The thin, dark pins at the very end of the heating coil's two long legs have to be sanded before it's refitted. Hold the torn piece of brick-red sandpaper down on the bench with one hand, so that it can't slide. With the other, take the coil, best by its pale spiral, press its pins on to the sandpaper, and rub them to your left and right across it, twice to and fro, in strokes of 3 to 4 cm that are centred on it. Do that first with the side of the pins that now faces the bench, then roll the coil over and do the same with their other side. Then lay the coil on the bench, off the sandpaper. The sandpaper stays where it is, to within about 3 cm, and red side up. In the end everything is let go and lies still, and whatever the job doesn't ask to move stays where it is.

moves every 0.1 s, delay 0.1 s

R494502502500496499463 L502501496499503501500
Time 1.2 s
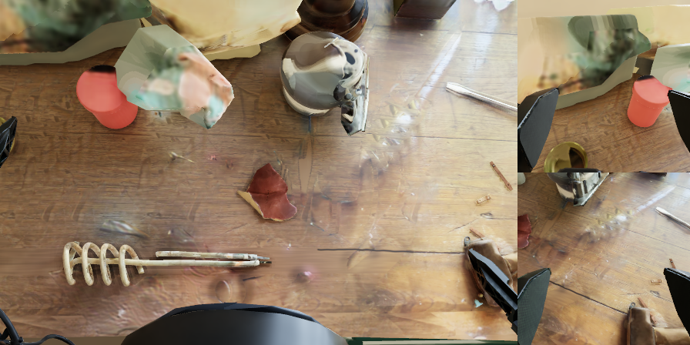C578 R572627260470561573594504535082e571621197 L432628294534528590594498465082e438635221

R489504503499492499463 L504502493499507502500
R484505504499489498476 L505502490499510503500
R484504504499489498494 L505501491499510502500
R484504505500488497500e506491497 L506501491499510502500
R483504505500488497500e507488497 L506501490500510502500
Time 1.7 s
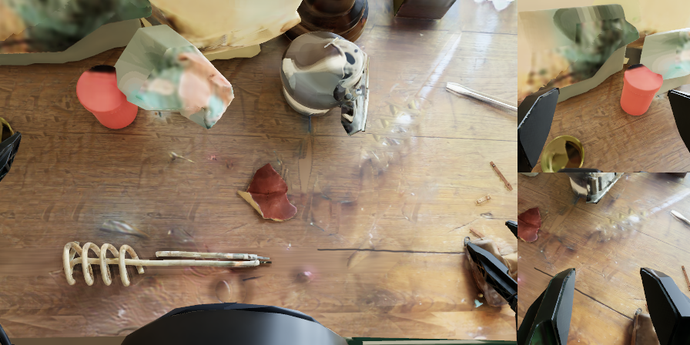C578 R567629261463563568589502546046e572620197 L434630290543532584589499454082e437634218

R481505506500487498500 L506502490500510502500
R482504506500488499500 L506502490500510502500
R484505505499489498500 L505502490499509503500
R484505505499489498500 L505502490499510503500
R483506505499489498500e507491504 L506502490499510502500
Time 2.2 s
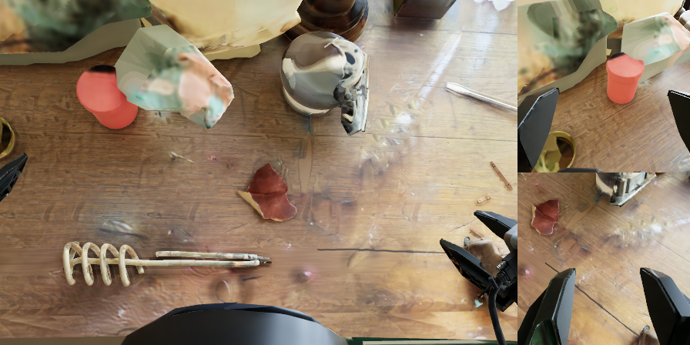C578 R560631263454565560580501560046e574617197 L436631286554535577582502442082e435632216

R484506505500489498500e507490504 L506503490499510502500e491490489
R488503503500492499500 L504502493500507501500e492490489
R488503504500492500500 L504501493500507501500
R487504504500491499500 L505501493501507501500
R485506505500489498500 L505503491500509502500
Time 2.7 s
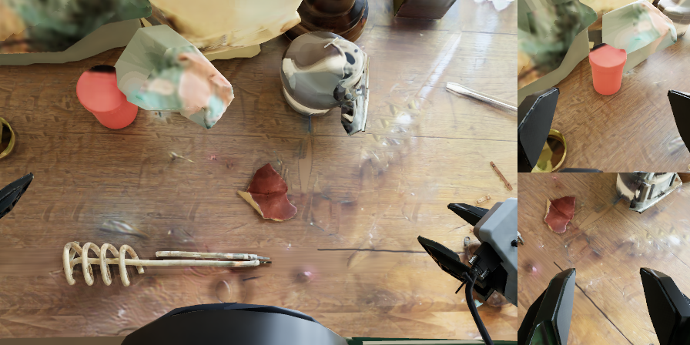C578 R554633265447567553571500571046e576615200 L438633282561538570574502433082e432629212

R485506505500489498500 L505503490499509502500
R490504504500493498500 L503502493499507502500e492488492
R490505504500493498500 L503502492499506502500e491487490
R489505505500492497500 L504502493500507501500
R486506506500490497500 L505502492501508500500
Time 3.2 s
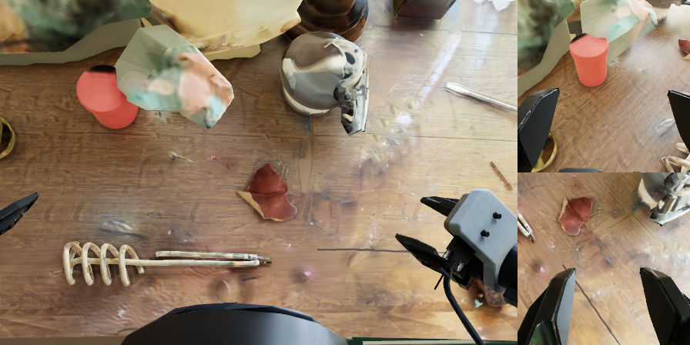C578 R548636266442568544560500580046e578615204 L440635278568541561566503425082e430625210

R486507505500490497500 L504503491500509502500
R490506504500493498500 L503502492500507502500e493488494
R490505504500493498500e505493510 L502503492499507502500e492485494
R489505505500492498500e505493512 L503502492500507501500
R485506505500490498500 L504502493500507501500
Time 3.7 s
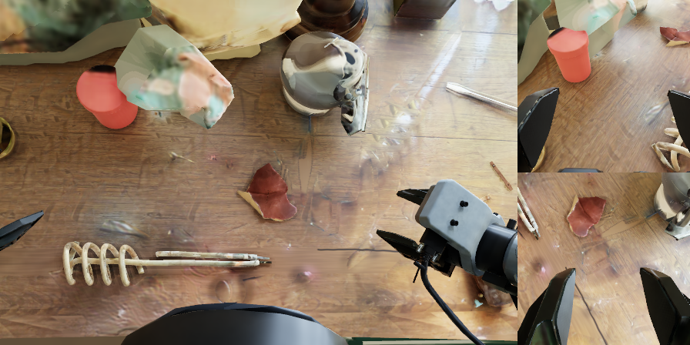C578 R544639268440571536550498587046e579614209 L442638274573544552556503418082e428622208

R484506505500490499500 L504503491500508502500
R488505503499492498500 L502503492499507502500e494488497
R489506504500492498500 L502504492499506502500e493486496
R488507505500491498500 L503503492499507501500
R487507506500490497500 L504503492501507500500
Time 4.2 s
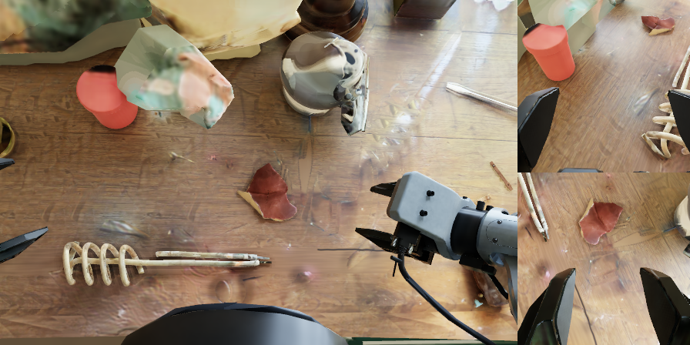C578 R537642269436572527538499593046e580613215 L444640270577547542547503412082e426618207

R487508505500490497500 L503504491500508501500
R489507503500492497500 L502503493500507502500e494487499
R489507504500492498500 L502505493499506502500e493485500
R488507505500492498500 L503503493500507501500
R487507505500491498500 L504504493501507500500
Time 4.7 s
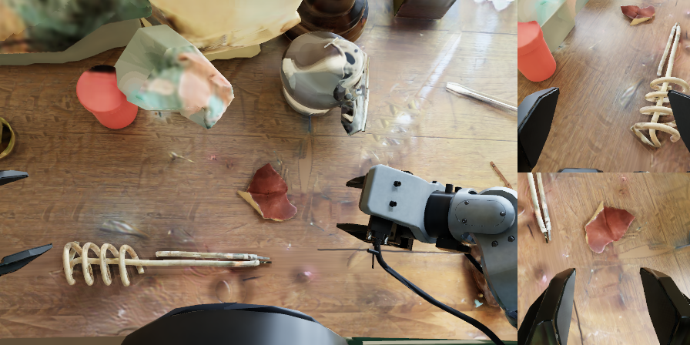C578 R532645271435574518525499597046e579613222 L446643267581550532536503407082e424615208

R486508504500490498500 L503505492500507502500
R489507504500491498500 L502505493500506502500e495488502
R489507504500491498500 L501506493499506503500e494486503
R488507504500491498500 L502505493500507501500
R486507505500490498500 L503506493500507501500
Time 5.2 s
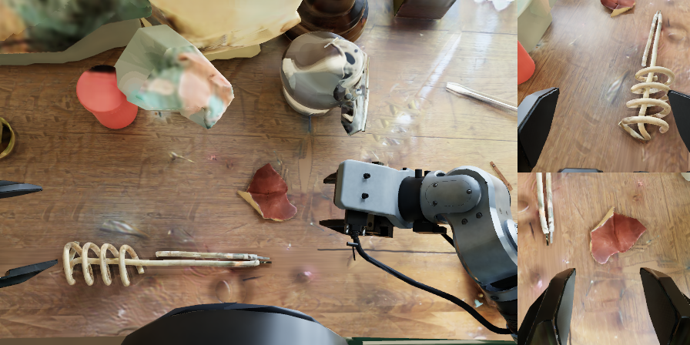C578 R526649272435576508512500599046e577615229 L447646263582553522524502403082e423612209

R486508505500490498500 L502507492499507501500
R489506505501492498500 L501507493499506502500e496490505
R490506505501492498500 L501506494500506502500e496488506
R490505506501492499500 L502505494500506501500
R489504506501491499500 L503505495500505500500
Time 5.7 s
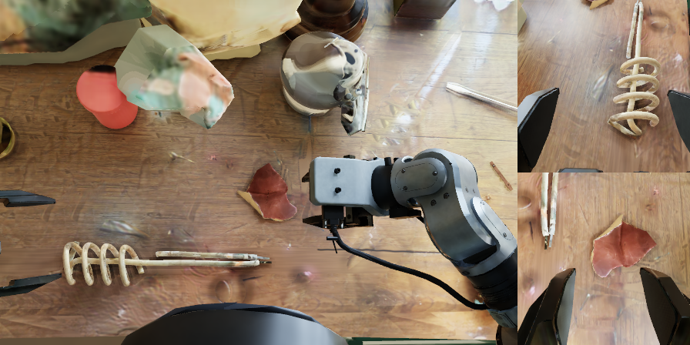C578 R521653273436577499500501600046e574617235 L449649259583555511513501401082e422610211

R490504505501492499500 L501505495500505501500
R491503505501493499500 L500506495500505502500e497492505
R491502505501494499500 L500505495500504502500e497490506
R493500506502495499500 L500503497500502501500
R493500505502495499500e497494510 L501502498500501500500
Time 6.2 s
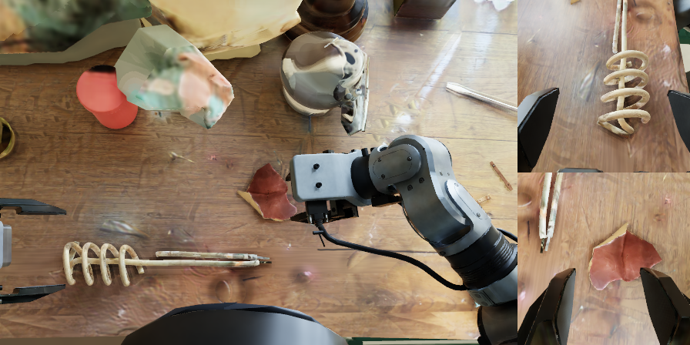C578 R518656274438578492490503600046e571618239 L450652256582557504504500400082e422608212

R494500505502495499500e497493510 L500503499500502501500
R493499505501495500500 L499503499500502501500
R493499504501496501500 L499503499500503501500e498493507
R492498505502496501500 L499503498e498491507
R493497505502496501500 L499501499500501500500
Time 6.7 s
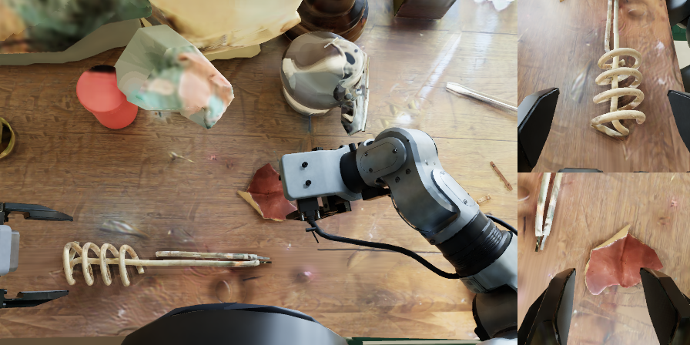C578 R516658275440579488485504599046e569617242 L451653254581558498499498400082e421608214

R494497506502496500500 L500501500501500500500
R495497505502497500500 L499501501501501501500
R494497505502497500500 L499501501
R494497505502497500500e497494508 L499502500500502501500
R494496506503496500500e497493509 L499502499e499495506
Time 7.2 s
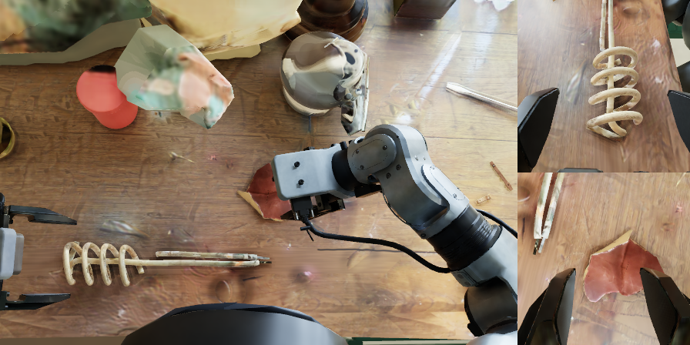C578 R514660275441580485481504598046e567617244 L451654254581558497497498400082e421607215

R494497505502496501500 L499502500500502501500e499494506
R493497505502497501500 L498502499
R493496506502497501500 L499501501501500500500
R493496506502497501500 L499501500501500501500
R495495506502497501500
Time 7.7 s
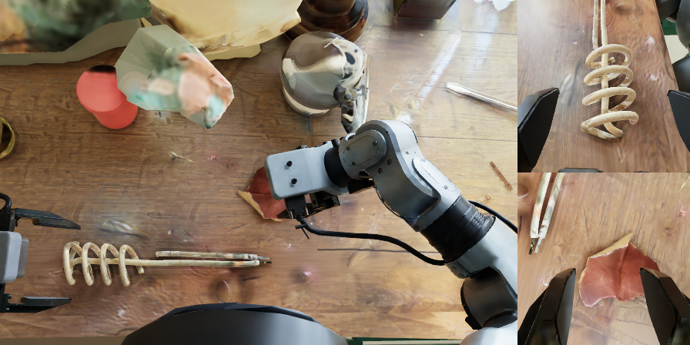C578 R513661275442580483477504597046e566617246 L452655252581558494494498400082e421606216

R496494505 L498500501
R497493505 L498500502
R496493505503499501500 L497500502
R496493505503499501500 L497500502e499496504
R496493505503499501500 L497499503e499496504
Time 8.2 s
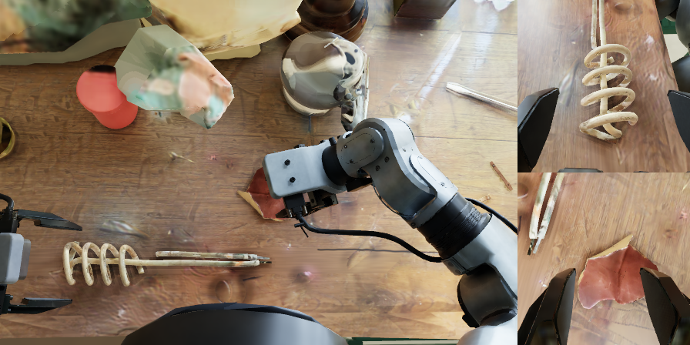C578 R513661276442580482476504597046e565617246 L452656252580559493493498400082e421606216

R497495504 L499499502
R498497503 L500499502
R499498502
R499498501
hold
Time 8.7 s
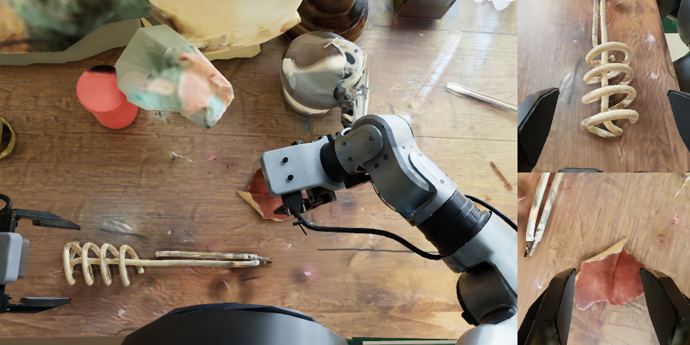C578 R512660276442580483475502597046e565616247 L452656252581559494494498400082e421605217

hold
hold
hold
R501504501 L503505500
R501509501 L506510500
R501512501 L509515499
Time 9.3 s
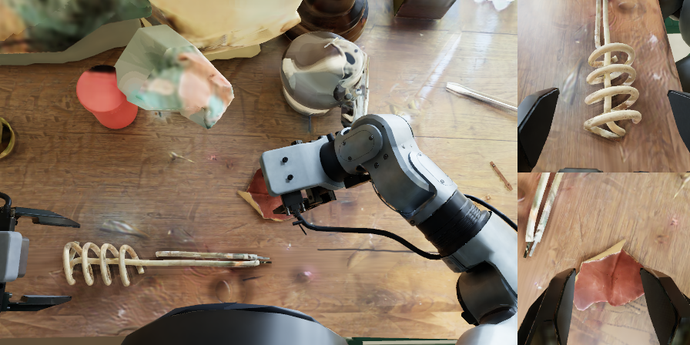C578 R512660277442579483475502597046e565617247 L452656253581559495494500400082e421606217

R501514500 L509517497
R501513500 L508515497
R501513499 L508514496
R501512499 L508513497
R501512499 L509512497
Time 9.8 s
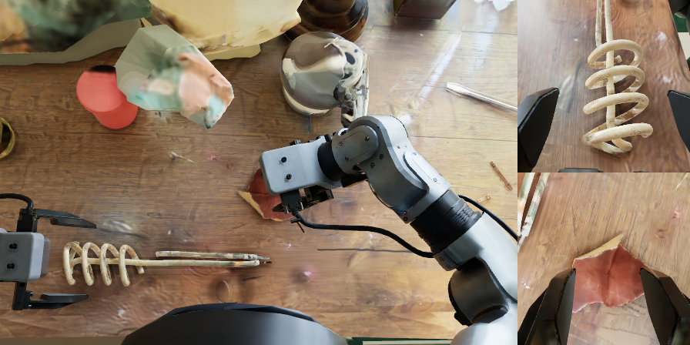C578 R512664278442580484475502597046e563618247 L456662253581559495494499400082e422610217

R501511499499499499500 L509511497
R501511498 L508510497
R501509498 L508509497
R500507498 L507508497
R500506498 L507508497
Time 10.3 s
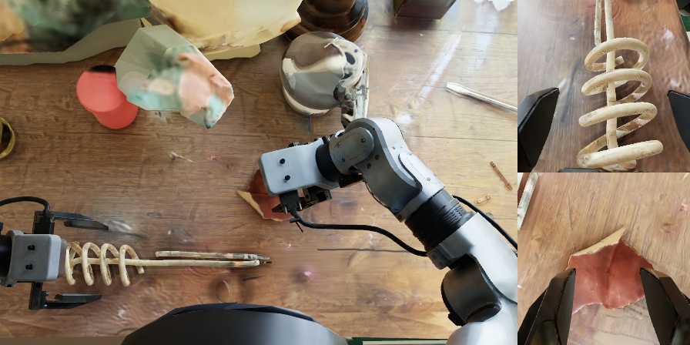C578 R512667278442580483475502597046e562619247 L459665253580559495494499400082e423613217

R500506498 L506507497
R500506497 L506506497
R500505497 L505506498
R500505497 L506505498
R500505497 L506505498
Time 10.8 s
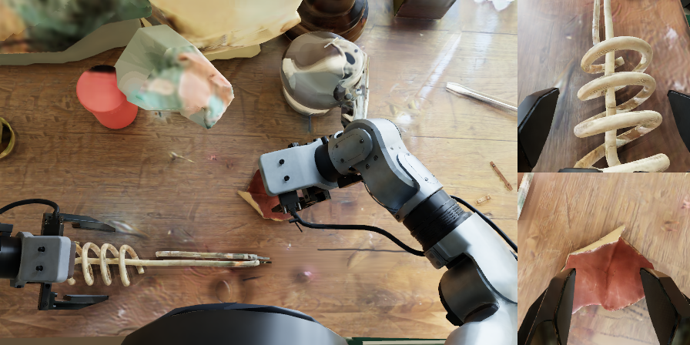C578 R512668278442580483475502597046e562619247 L460667253580559495494499400082e423614217

R500506497 L505505498
R500505497 L505505498
R500506497 L504503498
R501507497 L502503498
R500508497 L502502498
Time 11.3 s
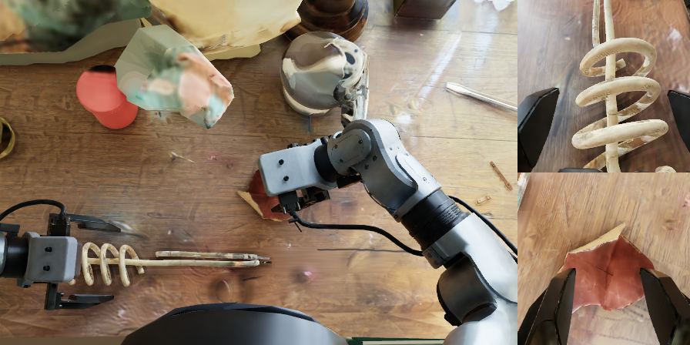C578 R512669278442580483475502597046e561620247 L461668253580559495494499400082e424615217

R500507497 L502502498
R501506496 L502501498
R501506495 L502501498
R502507494 L502500499
R502506495
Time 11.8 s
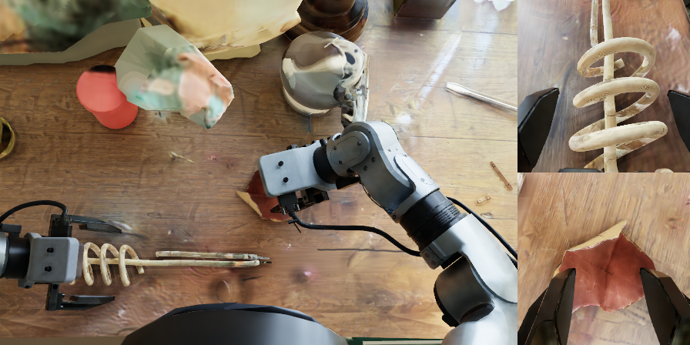C578 R512671278442580484475501597046e561620247 L462669252580559494494499400082e424616217

R502506495
R502506495
R502506495
R502505495
R502505495
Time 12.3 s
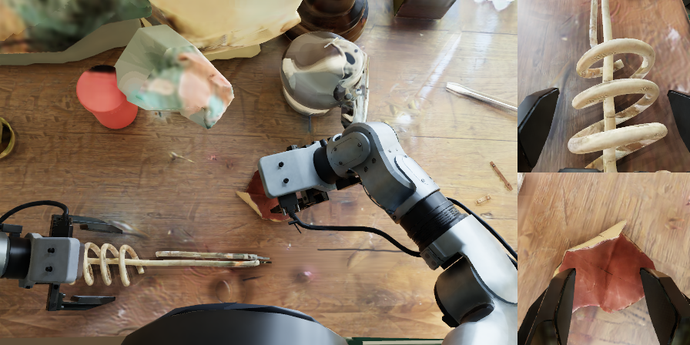C578 R512671278442580484474500597046e561620247 L462669252580559494493498400082e424616217

R502505495
R502505495
R502504496
R502504496
R502504496
R502504496
R502504496
R502504496
R502504496
R502504496
R502504496
R502504496
R502504496
R502504496
R502504496
R502504496
R502504496
R502504496
R502504496
R502504496
R502504496
R502504496
R502504496
R502504496
R502504496
R502504496
R502504496
R502504496
R502504497
R502504497
R502504497
R502504497
R502504496
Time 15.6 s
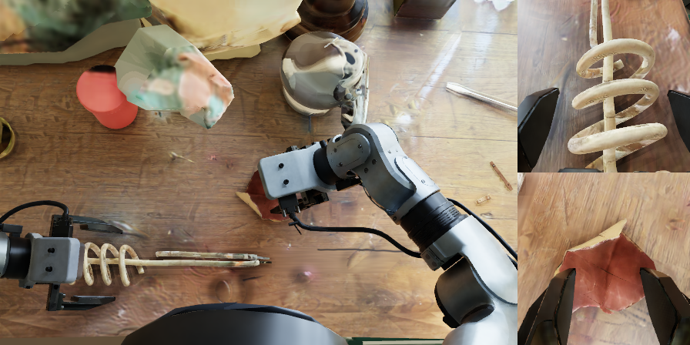C578 R512671278441579484474500597046e561620247 L462669252580559494493498400082e424616217

R502504496
R502504497
R502504497
R502504496
R502504496
R502504497
R502504497
R502504496
R502504497
R502504497
R502504496
R502504497
R502504497
R502504497
R502504497
R502504497
R502504497
R502504496
R502504496
R502504497
R502504497
R502504497
R502504497
R502504497
R502504497
R502504497
R502504497
R502504497
R502504497
R502504497
R502504497
R502504497
R502504497
R502504497
R502504497
R502504497
R502504497
R502504497
R502504497
R502504497
R502504497
R502504497
R502504497
R502504497
R502504497
R502504497
R502504497
R502504497
R502504497
R502504497
R502504497
R502504497
R502504497
R502504497
R502504497
R502504497
R502504497
R502504497
R502504497
R502504497
R502504497
R502504497
R502504497
R502504497
R502504497
R502504497
R502504497
R502504497
R502504497
R502504497
R502504497
R502504497
R502504497
R502504497
R502504497
R502504497
R502504497
R502504497
R502504497
R502504497
R502504497
R502504497
R502504497
R502504497
R502504497
R502504497
R502504497
R502504497
R502504497
R502504497
R502504497
R502504497
R502504497
R502504497
R502504497
R502504497
R502504497
R502504497
R502504497
R502504497
R502504497
R502504497
R502504497
R502504497
R502504497
R502504497
R502504497
R502504497
R502504497
R502504497 L499499500500500500460
R502504497 L498499500500500500460
R502504497 L498499500500500500460
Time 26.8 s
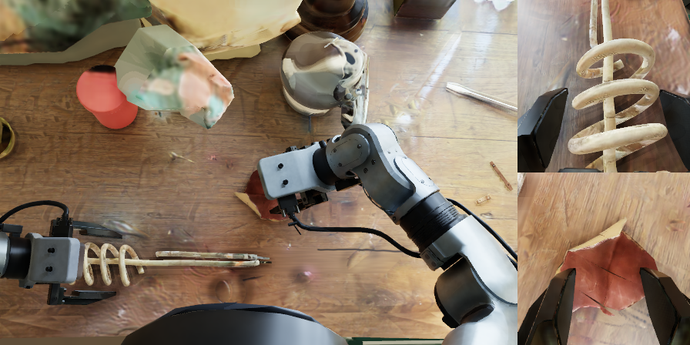C578 R512671278441579484474500596046e561620247 L462669252580559494494499400055e424616217

R502504497 L498499500500500500460
R502504497 L499499500500500500460
R503504497 L499499500500500500460
R502504497 L497487499499499503490
R502504497 L496474499499498506490
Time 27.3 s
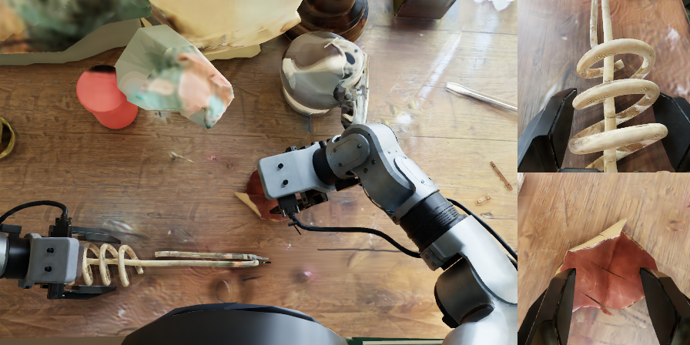C578 R512671278441579484474500596046e561620247 L461668252580560493494497400055e423611218

R503504497 L492461505499497510490
R502504497 L493455514500495510490
R502504497 L498454526499493514490
R503504497 L508453537500493515490
R502504497 L514454550503492516490e503488508
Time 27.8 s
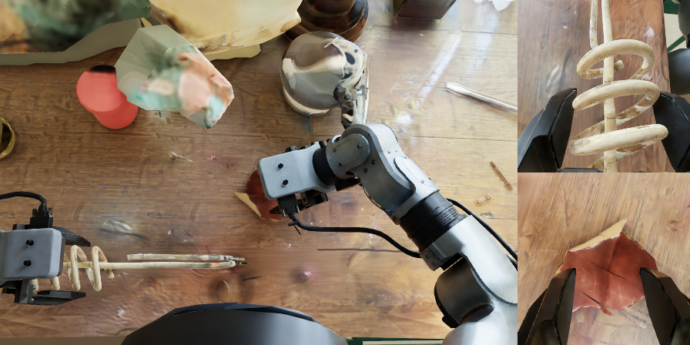C578 R512671278441579484474500596046e561620247 L457653254566575492503487401055e421590222

R502504497 L512460549502493519490
R502504497 L511479529499494513490
R503504497 L508493515498495506490
R502504497 L506500509500496502490
R502504497 L506500509
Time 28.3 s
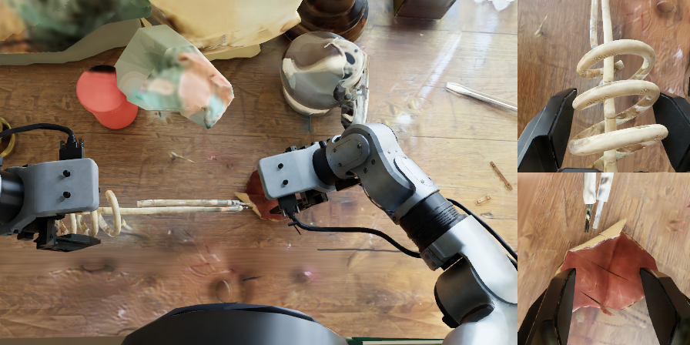C578 R512671278441579484474500596046e561620247 L462644265551586494509487401055e424584228

R503504497 L504501509502497501490
R503504497 L504501508501498501490
R502504497 L502499507
R502504497 L500498506
R503504497 L499497505
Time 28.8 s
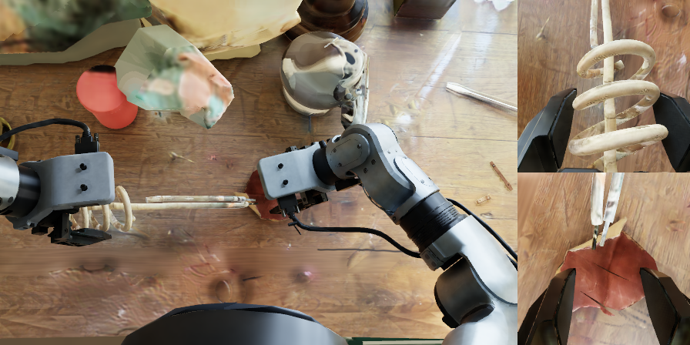C578 R512671278441579484474500596046e561620247 L463645267550586494511487401055e426582232

R503504497 L499498505
R502504497 L499498505
R502504497 L499498505
R503504497 L499498504
R503504497 L499498503
R502504497 L500498502
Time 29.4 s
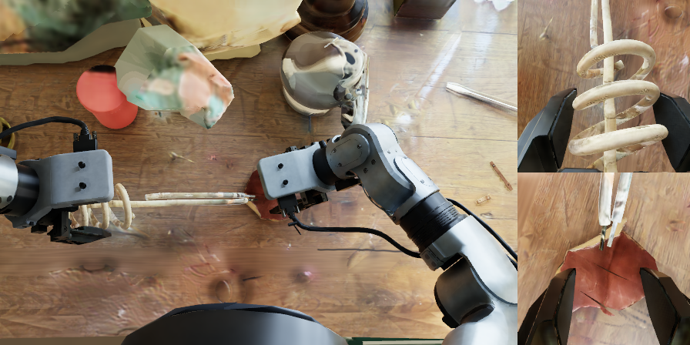C578 R512671278441579484474500596046e561620247 L463645268550586496512489401055e426582231

R502504497
R503504497
R502504497
R502504497
R502504497
R503504497
R503504497
R503504497
R503504497
R503504497
R503504497
R502504497
R503504497
R503504497
R502504497
R503504497
R503504497
R503504497
R503504497
R502504497
R503504497
R503504497
R502504497
R503504497
R503504497
R503504497
R503504497
R503504497
R503504497
R503504497
R503504497
R503504497
R503504497
R502504497
R502504497
R503504497
R503504497
R503504497
R503504497
R502504497
R503504497
R503504497
R502504497
R503504497
R503504497
R502504497
R503504497
R503504497
R503504497
R503504497
R503504497
R503504497
R503504497
R503504497
R502504497
R503504497
R503504497
R503504497 L498503500500500501507
R503504497 L496506500500500502500
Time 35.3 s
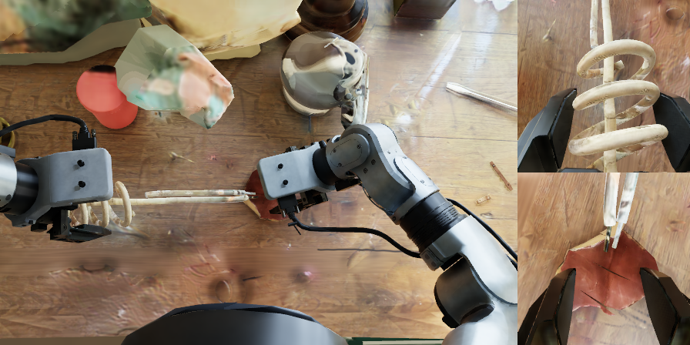C578 R511671278441579484474500596046e561620247 L463644268550586497512489401055e426582231

R503504497 L494508499499501503500
R502504497 L493509499499501503500
R503504497 L500507499499500503500
R503504497 L506505498499500504500
R503504497 L516504497499500504500
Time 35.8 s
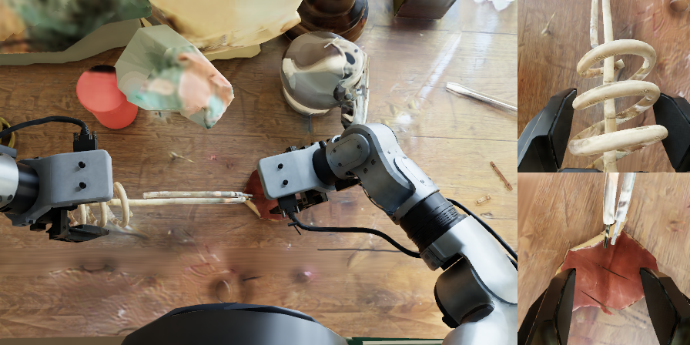C578 R511671278441579484474500596046e561620247 L463647268546588496511490401055e427581233

R503504497 L522502496498499503500
R503504497 L522501497
R503504497 L520500497e504501509
R502504497 L515499497e501504504
R502504497 L512497499501502498500
